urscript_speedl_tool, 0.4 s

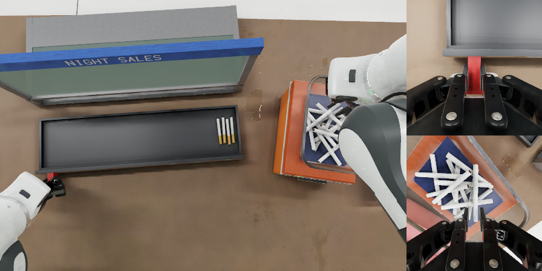R 308 659 163, 3 100 2, -63 0 78, 21. L -383 833 3, -3 94 34, 100 0 8, 18. Camera 877, 2 99 15, 100 -2 0

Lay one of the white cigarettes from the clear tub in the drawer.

speedl(in_tool([0.000, 0.000, 0.001, 0.00, 0.00, 0.00]), a=5) # right
rq_move(198) # right
speedl(in_tool([0.000, 0.000, 0.000, 0.00, 0.00, 0.00]), a=5) # left
rq_move(255) # left
